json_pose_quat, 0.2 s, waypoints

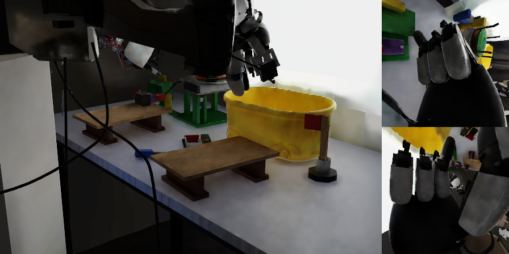R 315 -179 212, -16 31 -94, -88 -48 -1, 40, tips 33 107 75, 35 42 81, 22 77 10, 38 76 -3, 52 74 -17. L 514 489 135, 36 33 -87, 33 -92 -21, 62, tips 30 -112 77, 31 -25 80, 21 -71 12, 36 -70 -1, 51 -70 -13. Camera -400 -886 438, 60 74 -30, 78 -63 0
{"right": {"position": [0.315, -0.179, 0.212], "rotation": [0.092, -0.848, 0.500, 0.150], "gripper": 0.040, "thumb": [0.033, 0.107, 0.075], "index": [0.035, 0.042, 0.081], "middle": [0.022, 0.077, 0.010], "ring": [0.038, 0.076, -0.003], "little": [0.052, 0.074, -0.017]}, "left": {"position": [0.514, 0.489, 0.135], "rotation": [0.141, -0.957, -0.141, -0.209], "gripper": 0.062, "thumb": [0.030, -0.112, 0.077], "index": [0.031, -0.025, 0.080], "middle": [0.021, -0.071, 0.012], "ring": [0.036, -0.070, -0.001], "little": [0.051, -0.070, -0.013]}}

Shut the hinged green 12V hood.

{"right": {"gripper": 0.045, "thumb": [0.033, 0.106, 0.075]}, "left": {"position": [0.546, 0.507, 0.159], "rotation": [0.188, -0.938, -0.174, -0.232], "gripper": 0.068}}
